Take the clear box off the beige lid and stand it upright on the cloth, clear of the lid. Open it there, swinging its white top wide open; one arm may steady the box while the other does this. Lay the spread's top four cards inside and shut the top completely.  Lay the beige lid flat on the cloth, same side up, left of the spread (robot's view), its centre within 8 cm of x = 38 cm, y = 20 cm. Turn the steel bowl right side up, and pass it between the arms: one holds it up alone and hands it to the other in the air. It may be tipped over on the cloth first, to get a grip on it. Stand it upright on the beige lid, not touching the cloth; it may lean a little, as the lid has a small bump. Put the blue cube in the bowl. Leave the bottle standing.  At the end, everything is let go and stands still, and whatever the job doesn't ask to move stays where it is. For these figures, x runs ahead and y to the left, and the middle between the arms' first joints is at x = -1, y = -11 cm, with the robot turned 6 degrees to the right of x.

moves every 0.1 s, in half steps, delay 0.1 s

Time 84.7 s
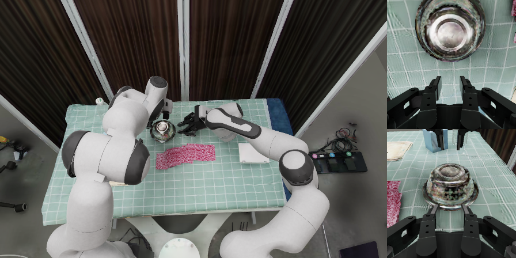C561 R481790407416554499499500600034e590707317 L442780407475597499502500400030e444655308

hold
R498504499
hold
hold
hold
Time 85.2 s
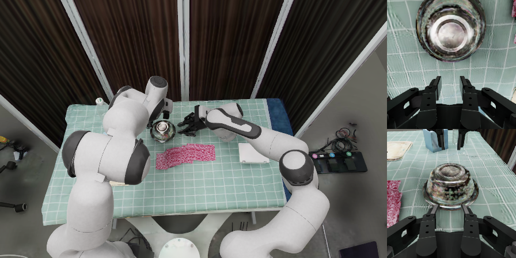C561 R481791407416554498498500600034e589708318 L443780407475597499503499400030e445655309

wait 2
R493508502 L503520500
R486516501 L506538499500502503500
R480518502 L507546501
R482512500 L506538502
R489506501 L503518503
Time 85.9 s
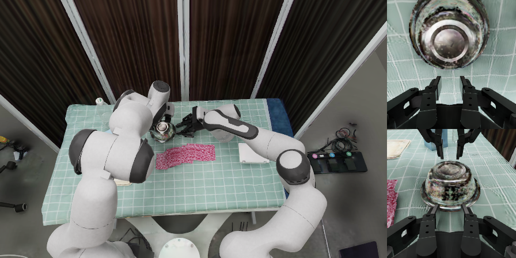C561 R478794407416554499498500600034e588710318 L444788406473596499502499400030e447658311

R497508500 L504510501
R499508502 L507504501
R499508502e491494505 L507502501
R500508500e491492505 L507500501
R500508500 L510500501
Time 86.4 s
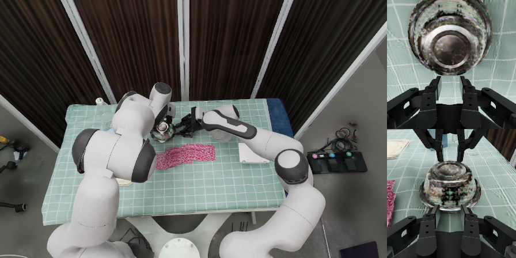C561 R477794407416554499499500600034e587710319 L445789406473596499501499400030e448660312

R498508499 L513502500
R498508499 L516502500
R498508499 L510502501
R498508499 L510502501
R498508499 L514502499
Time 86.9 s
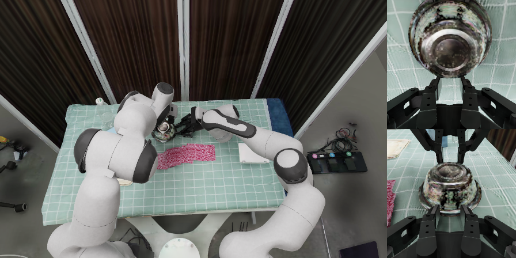C561 R477794407416554499498500600034e586709319 L447790407473596499501499400030e449660312

R498508499 L518502500
R498508499 L524502499
R498508499 L524502499
R498508499 L520502498
R497508497 L514504499
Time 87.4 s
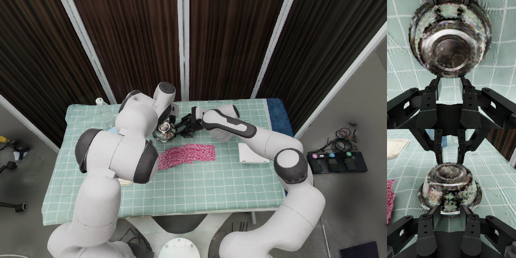C561 R478794407416554499499500600034e586709319 L449789407473596499502499400030e449660312

R497508497 L513504497
R497508497 L513504497
R497508497 L513504497
R497508497 L513504497
R497508497 L513504497
R493506496 L523500498
R490506497 L530496499
R490506497 L533492498
R493506496 L530492499
R500500500 L500500500500500500500
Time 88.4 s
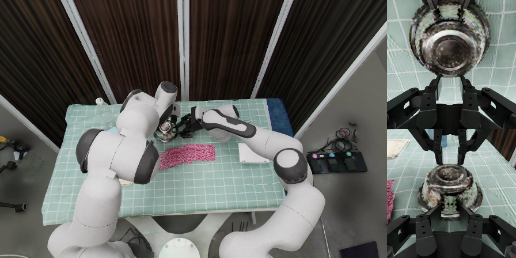C561 R477794407416554499499500600034e586709319 L450789407472596498502499400030e450660312

R500500500
L494504498
R497502497
R498504499
R497504497
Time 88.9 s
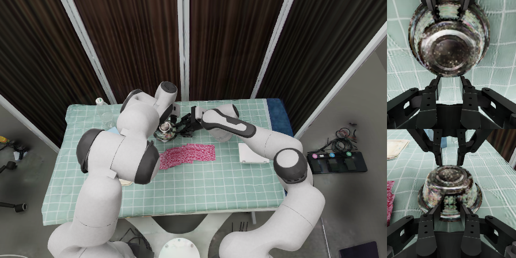C561 R477794408416554499499500600034e586709319 L449789407472596498502499400030e450660312

R497504497
R497506497 L508500499
R494506498 L513500500
R493506496 L517500501
R491506498 L521500499
R491506498 L524498499
R493506496 L526494501
R494504498 L527488499
R495504496 L528484497
R498502496 L529480496
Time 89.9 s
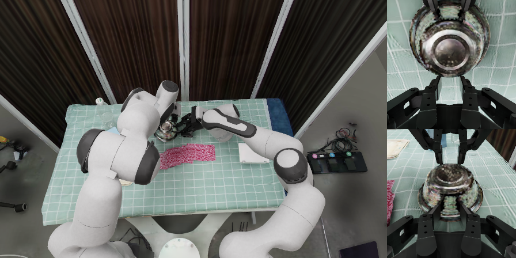C561 R478794408416554499499500600034e586709319 L451786407471596499502499400030e450660311

R498500496 L529478496
R501498496 L528476497
R504494498 L523476498
R507494501 L503484500
R507496498 L500488500
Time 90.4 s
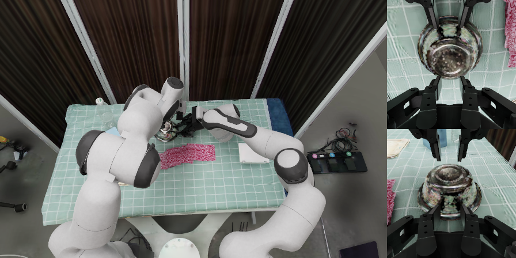C561 R479794408416555499499500600034e587708319 L457781407472596499501499400030e451658309

R504498495 L506488499
R505498497 L508484499
R505498497 L506488499
R504496498 L503492500
R504496498 L503494500
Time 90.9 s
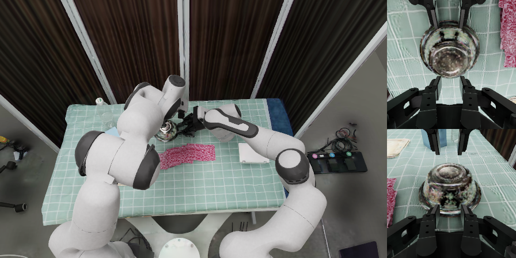C561 R480794408416555499499500600034e587708319 L459778407472596499501499400030e451657308

R504496498 L507490501
R505498497 L508488499
R503498497 L503492500
R503498497 L498496499
R501498498
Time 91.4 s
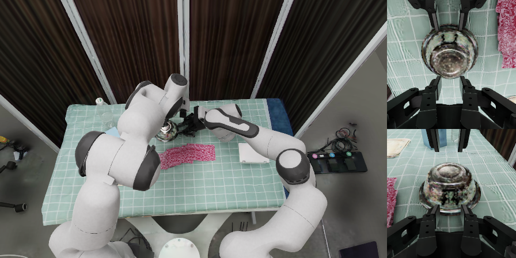C561 R481794408416555499499500600034e588708318 L461776407472596499501499400030e451656307

R501496498
R500496497
R500498497
hold
hold
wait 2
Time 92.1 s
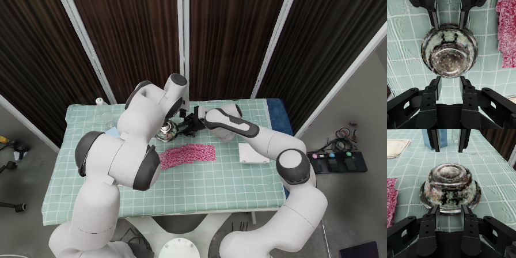C561 R481793408416554499499500600034e588708318 L460776407472596498502499400030e450656307

hold
R503500500 L476508501500500487500
R504500501 L452516502501500474500
R506502499 L433522502503500466500
R504502498 L440522500503500469500
R503502500 L466528497502500473500
R503500500 L473532498501500474500
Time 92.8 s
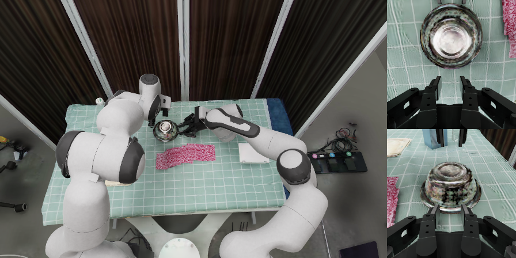C561 R482794407416555499498500600034e588708318 L447780407493600499502500400030e441654309

R504500501 L480540502502502486500
R504502501 L487544503
L503530503
R500502500 L503524503
R499504502 L497520503
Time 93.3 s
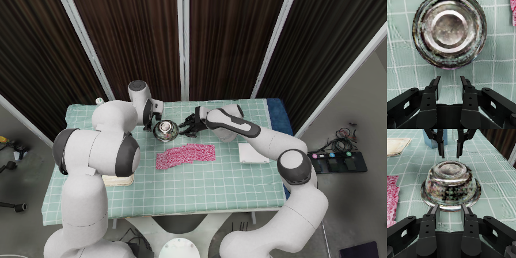C561 R482794407416555499498500600034e589708318 L443789407502600500501500400030e437657313

R499504502 L499528502
R499504502 L502526504
R499504502 L502512504
R499506502 L502508504
R499506502 L503514503
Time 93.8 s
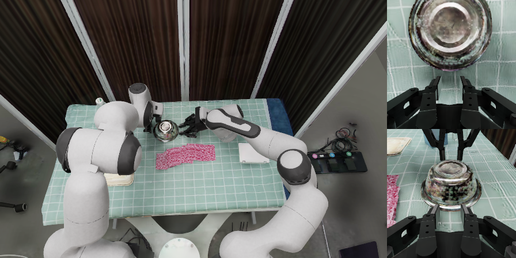C561 R482794407416555498498500600034e589708318 L443794407501600500502500400030e437659315

R499508502 L503516503
R499510502 L500514503
R499512502 L500508503
R500514500 L500508503
R500514500 L503510503
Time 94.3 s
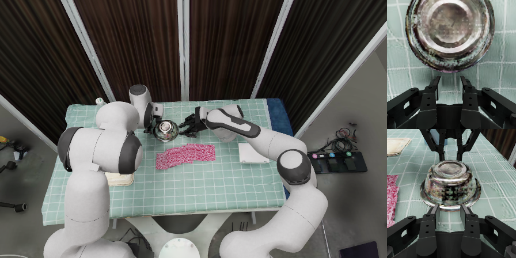C561 R482794408416554499498500600034e589709318 L443796407501600500502500400030e437660316

R500514500 L503508503
R500514500 L503506503
R500514500 L503506503
R500514500 L503506503
R500514500 L502506501
R500514500 L502506501
R500514500 L502506501
R500514500 L502506501
R500514500 L506504502
R500514500 L512504502
R500514500 L516502503
R500514500 L517502501
R500514500 L516502500
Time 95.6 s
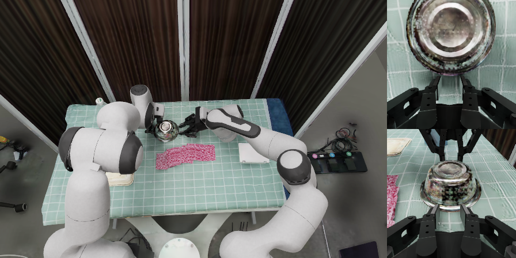C561 R482794408416554499498500600034e589709318 L445796407502600500501500400030e438660316

R500514500 L513502500
R500514500 L513502500
R500514500 L513502500
R500514500 L511502499
R500514500 L513502500
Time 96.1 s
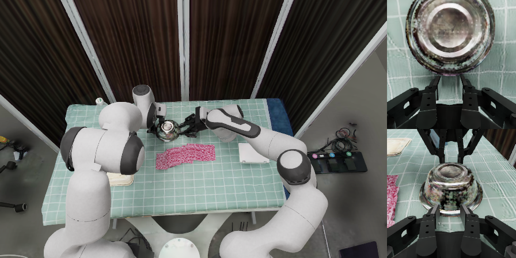C561 R482794408416554499498500600034e589709318 L447796407502600500501500400030e439661316

R500514500 L513502500
R500514500 L513502500
R500514500 L513502500
R500514500 L513502500
R500514500 L513502500
R500514500 L513502500
R500514500 L513502500
R500514500 L513502500
R498514499 L516502500
R498514499 L518502500
R498514499 L518498500
R498514499 L518494500
R498514499 L518488500
R498514499 L518482500
R498514499 L520476498
R498512499 L520476498
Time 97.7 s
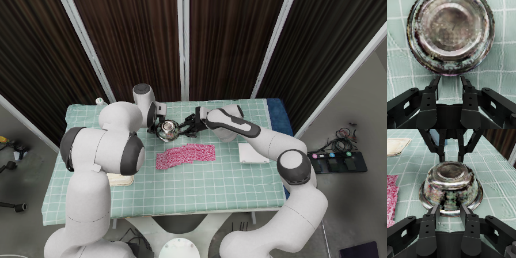C561 R482794408416554499498500600034e589709318 L447794408501600500501500400030e439659315

R498512499 L520476498
R498510499 L520476498
R497510497 L521474497
R497510497 L521476497
R497510497 L519480495
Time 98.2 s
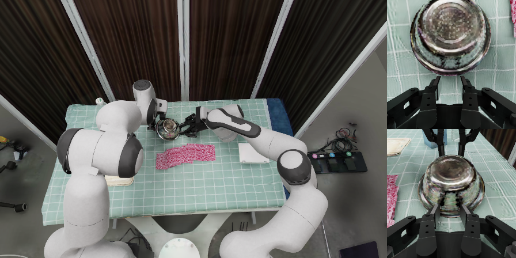C561 R483794408416554499499500600034e589709318 L448788408502600500502500400030e439657313

R494510498 L518486497
R494510498 L518486497
R494510498 L521484497
R493510496 L521484497
R493510496 L521486497
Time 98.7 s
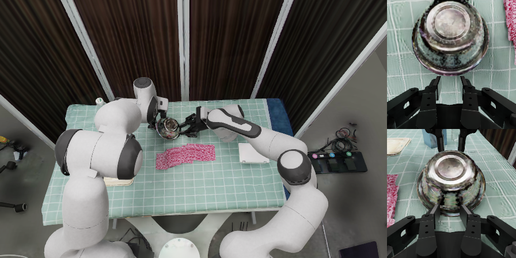C561 R483794408416554499499500600034e589709318 L450784408501600500502500400030e439655311

R493510496 L518492497
R493510496 L518496497
R491510498 L515498497
R491510498 L515500497
R491510498 L515500497
R493510496 L515500497
R491510498 L515500497
R491508498 L515500497
R494508498 L524486496
R495508496 L531472497
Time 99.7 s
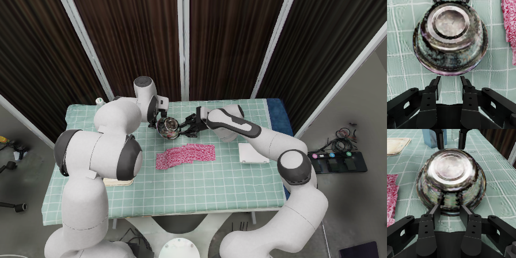C561 R483794408416554499499500600034e589709318 L450783408501600500502500400030e439654310

R497508497 L539460496
R497508497 L542462496
R500506497 L541472495
R504504498 L538476495
R508502499 L541476495
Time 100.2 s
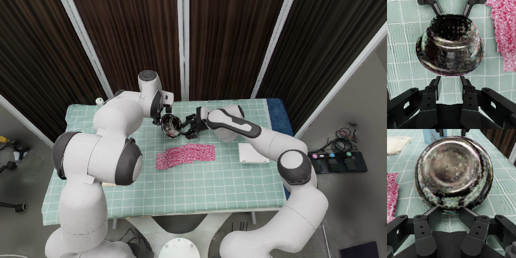C561 R484795408416554499499500600034e589709318 L458773408502600501502501400030e440651306

R508502499 L542476496
R517502498 L542480496
R523504498 L539484496
R528504497 L541488498
R529506496 L540488499
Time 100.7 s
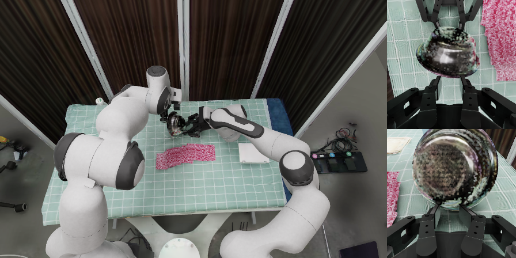C561 R487794408416554499499500600034e591708317 L466767408502600500501500400030e442650304

R532504496 L540488499
R537504497 L538490501
R541502498 L538492501
R539500496 L540492502
R535500498 L527484502
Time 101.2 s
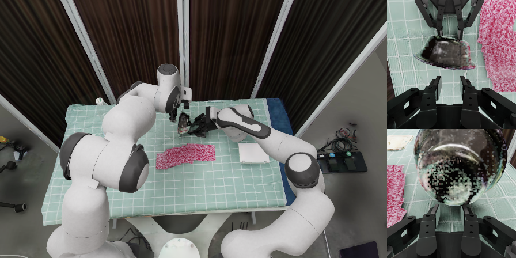C561 R496794408416554499499500600034e595708314 L478765408502600500501500400030e445650303

R533500498 L516474503
R533500498 L494456501
R535500498 L483442499
R535500498 L474444494498496499500
R533500498 L471456491
